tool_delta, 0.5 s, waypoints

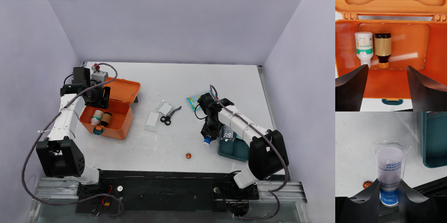R 199 894 390, 12 99 10, 88 -6 -48, 21. L -310 800 517, 11 85 52, 98 0 -21, 56. Camera 978, 0 86 51, 100 0 0

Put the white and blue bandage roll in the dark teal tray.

R542568518509502479489 L500500500500500500499
